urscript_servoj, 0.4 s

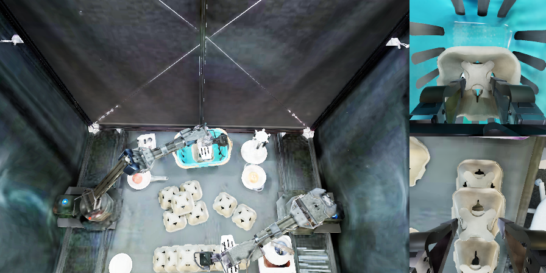R joints 29 12 7 0 71 25, -201 -123 100, 1 -2 -100, -100 -9 -1, 60. L joints 30 47 -40 -1 82 19, 278 -12 54, 0 -2 -100, 99 17 0, 35. Camera -223 -3 1254, 44 -1 -90, 2 -100 2
servoj([0.5053, 0.2171, 0.1265, -0.0006, 1.2318, 0.4327]) # right
rq_move(1) # right
servoj([0.5321, 0.8279, -0.7023, -0.0183, 1.4296, 0.3401]) # left
rq_move(108) # left

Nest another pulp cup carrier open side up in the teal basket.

servoj([0.5050, 0.2259, 0.1423, -0.0018, 1.2042, 0.4353]) # right
rq_move(17) # right
servoj([0.5311, 0.8388, -0.6907, -0.0175, 1.4253, 0.3390]) # left
rq_move(121) # left
